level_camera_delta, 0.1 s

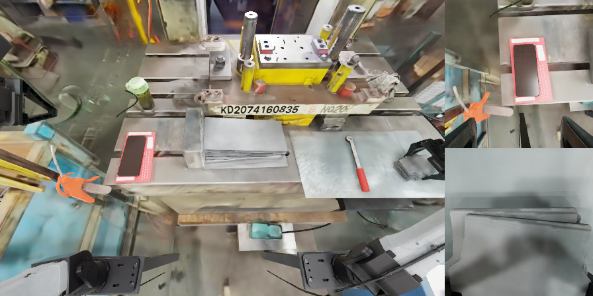R 670 550 239, 0 100 0, 25 0 -97, 81. L -337 243 209, 3 87 49, 100 -2 -1, 63. Camera 565, 1 87 49, 100 -1 0

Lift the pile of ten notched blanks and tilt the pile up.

R492514497497472503498 L537501500504495490499
